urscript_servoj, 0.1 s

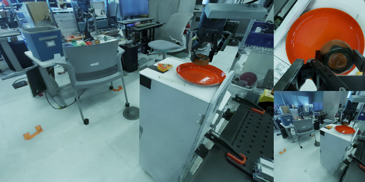R joints -5 4 3 -137 -1 142 42, 502 -20 77, 2 0 -100, 68 73 1, 60. Camera 305 466 264, 62 -54 -57, -66 -75 -1
servoj([-0.0920, 0.0645, 0.0489, -2.3877, -0.0250, 2.4707, 0.7285])
rq_move(81)

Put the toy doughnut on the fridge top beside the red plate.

servoj([-0.1233, 0.2706, 0.0238, -2.0900, -0.0309, 2.3628, 0.6666])
rq_move(196)
